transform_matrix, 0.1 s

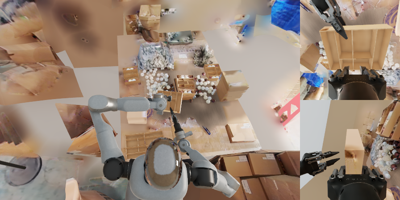R 493 -95 271, 94 33 12, 21 -24 -95, 45. L 567 -63 347, 63 -29 -72, 20 96 -21, 33. Camera -108 40 1422, 51 3 -86, 7 -100 0
right matrix: 0.286 0.206 0.936 0.493 -0.913 -0.239 0.332 -0.095 0.292 -0.949 0.120 0.271; gripper: 0.045
left matrix: -0.748 0.200 0.633 0.567 0.013 0.958 -0.288 -0.063 -0.664 -0.207 -0.719 0.347; gripper: 0.033

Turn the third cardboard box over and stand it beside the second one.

right matrix: 0.287 0.206 0.936 0.494 -0.913 -0.237 0.332 -0.095 0.290 -0.949 0.120 0.271; gripper: 0.000
left matrix: -0.791 0.177 0.586 0.541 0.015 0.962 -0.271 -0.069 -0.612 -0.206 -0.764 0.337; gripper: 0.034
